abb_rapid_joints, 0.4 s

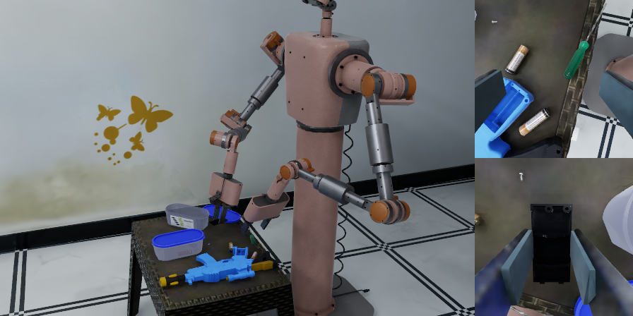R joints 136 -100 -146 -66 23 89 35, 414 18 66, 25 9 -97, 34 -94 0, 29. L joints -96 -60 155 -121 -17 65 7, 333 165 87, 19 -46 -86, -96 -26 -7, 78. Camera 934 1684 941, -32 -88 -34, -94 34 0
T_ROB_R: MoveAbsJ [135.9,-100.3,-145.6,-66.0,23.1,88.8,35.3], vmax, fine, tool0;
T_ROB_R: g_MoveTo 28.9;
T_ROB_L: MoveAbsJ [-95.6,-59.7,154.7,-120.9,-17.0,65.0,7.2], vmax, fine, tool0;
T_ROB_L: g_MoveTo 78.0;

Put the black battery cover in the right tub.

T_ROB_R: MoveAbsJ [137.2,-99.7,-143.0,-68.4,22.6,93.3,39.5], vmax, fine, tool0;
T_ROB_R: g_MoveTo 22.6;
